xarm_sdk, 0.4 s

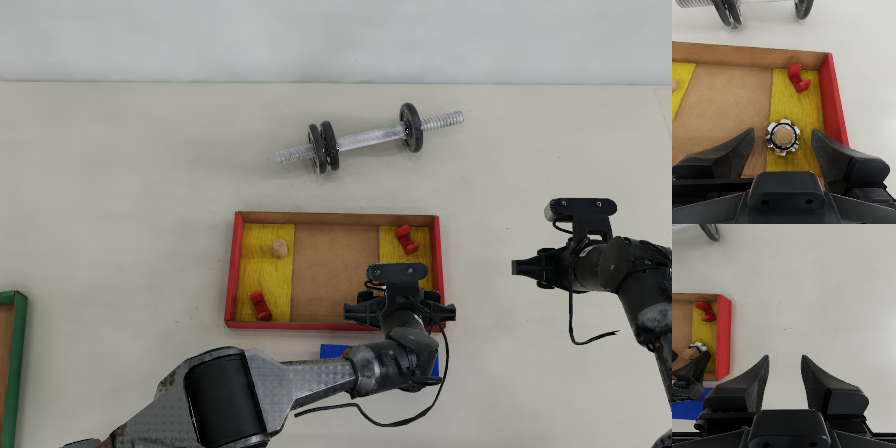R 305 -324 136, 34 1 -94, 1 -100 -1, 41. L 290 -102 38, 62 -1 -79, 1 -100 2, 75. Camera 11 0 909, 42 0 -91, 2 -100 1
right.set_servo_cartesian([304.7, -323.8, 136.4, -179.3, -19.7, 0.4])
right.set_gripper_position(353)
left.set_servo_cartesian([289.7, -101.5, 38.2, 178.2, -38.1, 1.6])
left.set_gripper_position(641)

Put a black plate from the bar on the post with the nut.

right.set_servo_cartesian([307.7, -320.7, 135.8, -178.5, -19.7, -0.3])
right.set_gripper_position(362)
left.set_servo_cartesian([282.8, -56.7, 97.6, 183.5, -33.2, -4.8])
left.set_gripper_position(642)
